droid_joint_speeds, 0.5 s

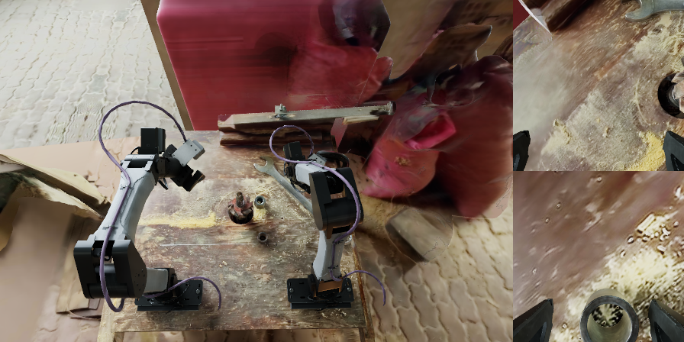R joints 10 112 61 -20 24 51, 398 -231 29, 36 -35 -87, -71 -70 -1, 64. L joints 0 82 66 -45 23 41, 345 165 206, 44 -38 -81, -71 -70 -6, 90. Camera -101 -26 977, 49 -1 -87, -2 -100 1

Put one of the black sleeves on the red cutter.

[0.00, 0.00, 0.00, 0.00, 0.00, 0.00, 0.29, 0.08, 0.07, 0.08, -0.06, 0.04, 0.09, 0.00]
